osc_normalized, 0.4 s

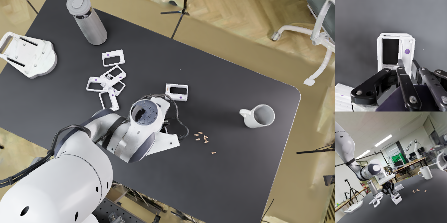R 470 -59 67, 0 0 -100, -69 72 0, 21. Camera 400 -163 964, 18 9 -98, 47 -88 0

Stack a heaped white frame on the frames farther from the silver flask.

[0.001, -0.002, -0.037, 0.006, -0.016, -0.007, 1.00]
